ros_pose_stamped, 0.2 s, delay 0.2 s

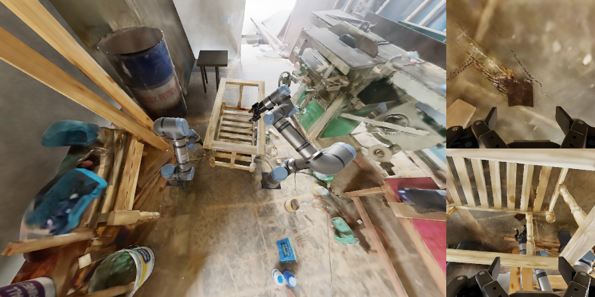R 383 -199 637, 4 57 -82, -100 3 -2, 87. L 437 263 104, 16 -20 -97, 76 65 -1, 87. Camera -329 -19 1390, 49 2 -87, 3 -100 -1
right_pose: {position: {x: 0.3835, y: -0.1989, z: 0.6367}, orientation: {x: -0.668, y: 0.681, z: 0.201, w: 0.224}}
right_gripper: {position: 0.0871}
left_pose: {position: {x: 0.4370, y: 0.2628, z: 0.1038}, orientation: {x: 0.411, y: 0.902, z: -0.060, w: 0.115}}
left_gripper: {position: 0.0874}

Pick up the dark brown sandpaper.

right_pose: {position: {x: 0.3742, y: -0.1820, z: 0.6468}, orientation: {x: -0.668, y: 0.677, z: 0.213, w: 0.226}}
right_gripper: {position: 0.0876}
left_pose: {position: {x: 0.4324, y: 0.2629, z: 0.0947}, orientation: {x: 0.408, y: 0.904, z: -0.056, w: 0.114}}
left_gripper: {position: 0.0872}
